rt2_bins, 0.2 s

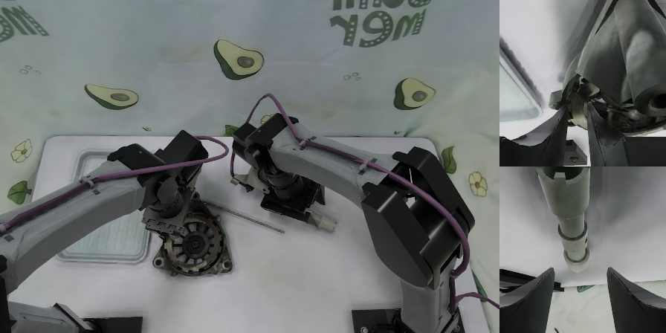R 231 -146 44, -16 -31 -94, 89 -46 0, 48. L 194 153 47, 0 2 -100, -28 -96 -2, 17. Camera 52 -5 728, 38 -1 -92, -3 -100 0

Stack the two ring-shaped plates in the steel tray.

0 128 128 128 128 128 128 116 128 128 130 128 128 128 247
